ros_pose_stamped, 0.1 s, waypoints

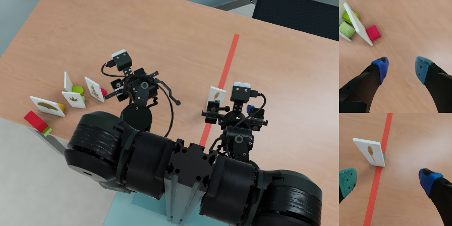R 290 -55 198, 75 10 -66, 15 -99 3, 76. L 284 271 155, 39 51 -77, 76 -65 -4, 33. Camera -108 -5 970, 38 13 -92, 33 -95 0
right_pose: {position: {x: 0.2901, y: -0.0553, z: 0.1977}, orientation: {x: -0.907, y: -0.076, z: -0.414, w: 0.020}}
right_gripper: {position: 0.0759}
left_pose: {position: {x: 0.2840, y: 0.2706, z: 0.1546}, orientation: {x: -0.856, y: -0.388, z: -0.301, w: 0.159}}
left_gripper: {position: 0.0327}

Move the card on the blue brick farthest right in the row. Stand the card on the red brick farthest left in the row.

right_pose: {position: {x: 0.2962, y: -0.0468, z: 0.1995}, orientation: {x: -0.909, y: -0.072, z: -0.411, w: 0.019}}
right_gripper: {position: 0.0743}
left_pose: {position: {x: 0.2794, y: 0.2869, z: 0.1543}, orientation: {x: -0.842, y: -0.417, z: -0.297, w: 0.173}}
